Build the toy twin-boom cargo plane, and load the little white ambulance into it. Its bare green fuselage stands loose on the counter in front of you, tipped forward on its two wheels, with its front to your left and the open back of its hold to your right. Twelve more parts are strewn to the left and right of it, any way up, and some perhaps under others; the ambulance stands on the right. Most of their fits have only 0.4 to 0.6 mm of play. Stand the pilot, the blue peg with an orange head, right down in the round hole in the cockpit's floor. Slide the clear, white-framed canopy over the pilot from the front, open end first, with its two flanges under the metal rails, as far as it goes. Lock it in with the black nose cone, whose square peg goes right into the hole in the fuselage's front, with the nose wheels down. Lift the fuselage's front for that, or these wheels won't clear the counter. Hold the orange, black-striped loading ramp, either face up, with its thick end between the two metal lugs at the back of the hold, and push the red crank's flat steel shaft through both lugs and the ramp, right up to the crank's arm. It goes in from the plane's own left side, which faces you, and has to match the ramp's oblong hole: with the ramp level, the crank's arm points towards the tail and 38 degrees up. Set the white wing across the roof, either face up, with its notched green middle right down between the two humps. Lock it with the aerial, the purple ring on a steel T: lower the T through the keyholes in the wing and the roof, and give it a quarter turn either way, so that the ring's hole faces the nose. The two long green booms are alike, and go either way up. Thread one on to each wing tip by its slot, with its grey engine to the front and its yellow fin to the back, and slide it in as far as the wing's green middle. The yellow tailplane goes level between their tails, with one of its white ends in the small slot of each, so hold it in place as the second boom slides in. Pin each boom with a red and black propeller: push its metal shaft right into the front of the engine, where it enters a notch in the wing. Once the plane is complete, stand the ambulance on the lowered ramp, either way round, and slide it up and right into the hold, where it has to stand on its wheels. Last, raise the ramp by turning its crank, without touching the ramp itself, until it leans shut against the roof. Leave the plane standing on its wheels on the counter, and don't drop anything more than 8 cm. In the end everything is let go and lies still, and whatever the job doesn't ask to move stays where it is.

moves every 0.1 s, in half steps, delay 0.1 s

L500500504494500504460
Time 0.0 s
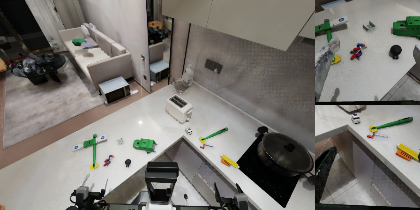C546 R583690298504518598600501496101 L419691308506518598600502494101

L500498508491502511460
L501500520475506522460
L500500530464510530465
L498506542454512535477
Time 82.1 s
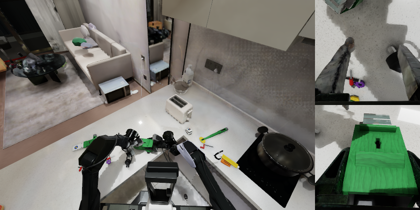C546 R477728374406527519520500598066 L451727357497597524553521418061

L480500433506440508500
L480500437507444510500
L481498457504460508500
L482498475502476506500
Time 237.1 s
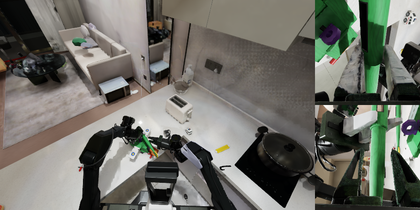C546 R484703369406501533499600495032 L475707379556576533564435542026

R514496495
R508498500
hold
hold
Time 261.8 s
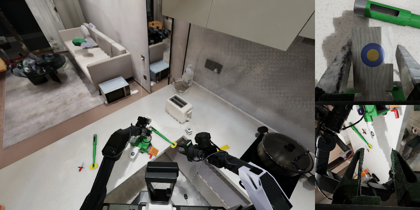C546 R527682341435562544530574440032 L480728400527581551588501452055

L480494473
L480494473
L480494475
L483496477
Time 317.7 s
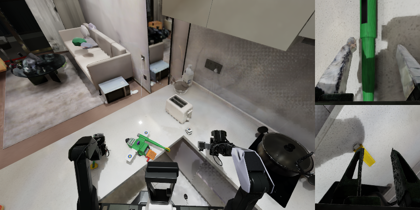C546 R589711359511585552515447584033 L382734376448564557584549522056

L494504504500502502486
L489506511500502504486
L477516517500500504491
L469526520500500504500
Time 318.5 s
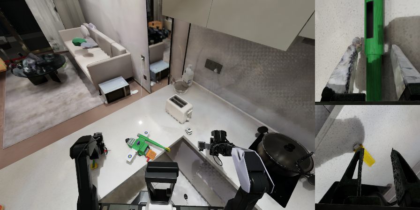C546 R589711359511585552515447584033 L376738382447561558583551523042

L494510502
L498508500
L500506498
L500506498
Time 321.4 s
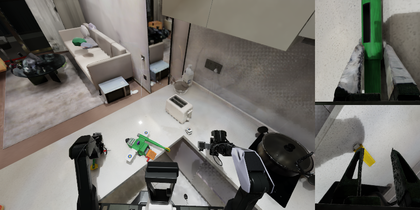C546 R589711359511585552515447584033 L376737380447563556584548526025

L582408459526478470490
L595416444528476466490
L599420442532474466490
L604434436534474466490
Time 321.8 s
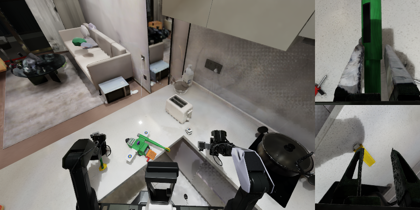C546 R589711359511585552515447584033 L390722370449564557584523550025

L608442435536474466490
L612458431538478464490
L614468431540480464490
L612484429542484463490
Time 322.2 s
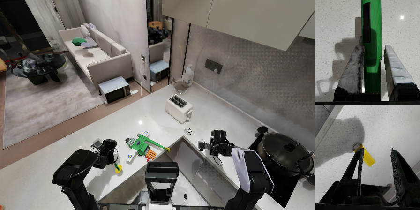C546 R589711359511585552515447584033 L409712357451561562571487569025

L614496431544488463490
L610512431544492461490
L610522433542496461490
L604538436538500462490
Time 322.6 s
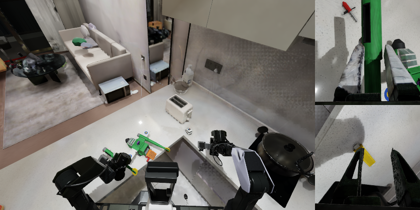C546 R589711359511585552515447584033 L429711344457551574551446567025

L602546438538504462490
L585550455530506468490
L572550472521508477490
L541534490511504487490
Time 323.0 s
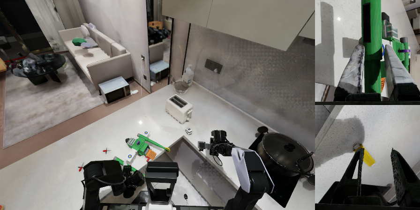C546 R589711359511585552515447584033 L446719334468541586532420550025

L522520501504504498490
L508506504
L504502502
hold
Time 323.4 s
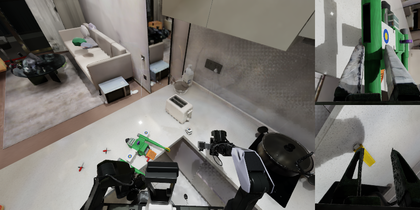C546 R589711359511585552515447584033 L450723334471539587530417547025

hold
hold
L504498502500496498490
L508500504500494498490
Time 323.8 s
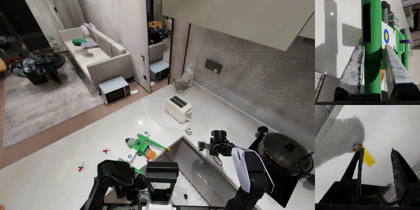C546 R589711359511585552515447584033 L450723334470539587530417547025

L515500509
L517502511
L510504507
L508506506
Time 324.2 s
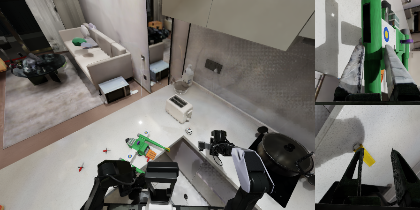C546 R589711359511585552515447584033 L451724335469539587529417548025

L504504504
L502502502
hold
hold
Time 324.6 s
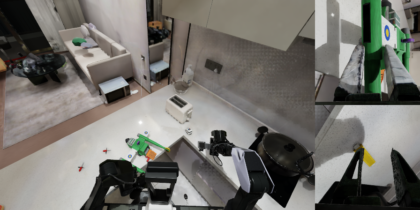C546 R589711359511585552515447584033 L452724335469539587529417548025

hold
L502500502
hold
L506500508
L509500512
L509500514
L507502512
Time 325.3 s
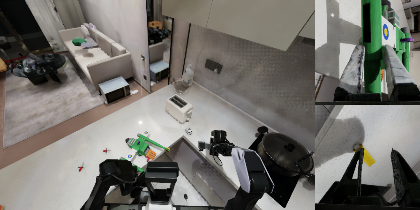C546 R589711359511585552515447584033 L453724337469539587529417548026

L504502506
hold
hold
hold
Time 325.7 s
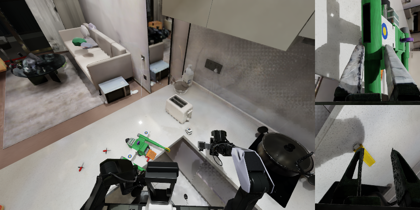C546 R589711359511585552515447584033 L453724338469539587529417548026

L504500504
L504500506
L505500510
L507500514
L507500516
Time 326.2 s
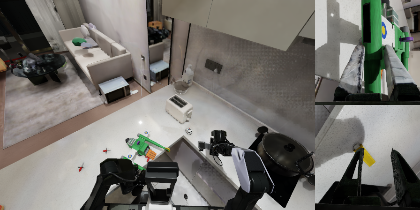C546 R589711359511585552515447584033 L454724339469539587529417548026

L507502516
L507502514
L509502514
L509500514
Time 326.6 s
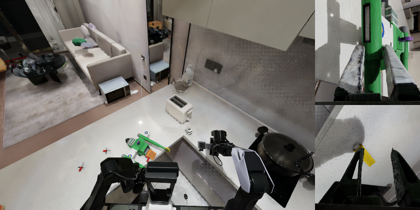C546 R589711359511585552515447584033 L455724341468539587529417548026

L509502514
L506502508
L506502506
L506502504
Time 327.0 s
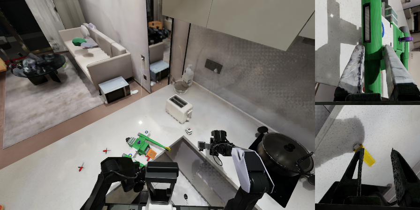C546 R589711359511585552515447584033 L456724343468539587529417548026

L504502504
L504502504
L504502504
L504500502
hold
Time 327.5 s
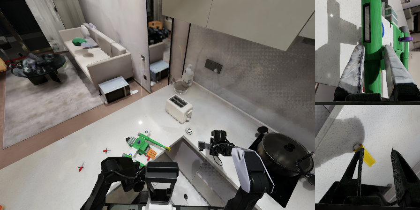C546 R589711359511585552515447584033 L456724343468539587529417548026

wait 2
R510506501494496496520 L502500500500500500531
R520512505490490493520 L502500500500500500531
R547532511475482483512 L502496492500500500523
R569552514462474474500 L501492486500500502505
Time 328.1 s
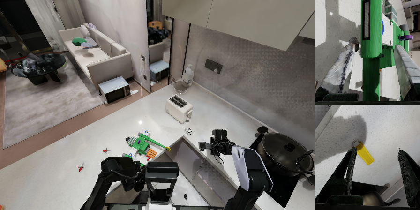C546 R592712360512587548508451587051 L457725343469539586528417548053

R587570517454470471500 L505474478498504502500
R595580516450468469500 L508458471
R591582517450470471500 L507440478492516506500
R585580515452472473500 L503432488485528513500
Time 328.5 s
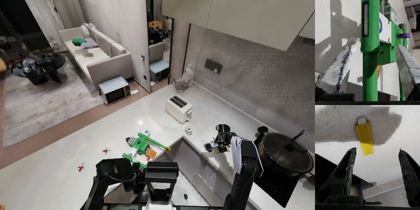C546 R607721363523593527477478595052 L457721339470542586532419550055

R559564511465482482500 L492428496479540515500
R536550506475490489500 L484434499473548520500
R516530499486494497500 L476440503471548518500
R506514500 L476444505469546520500
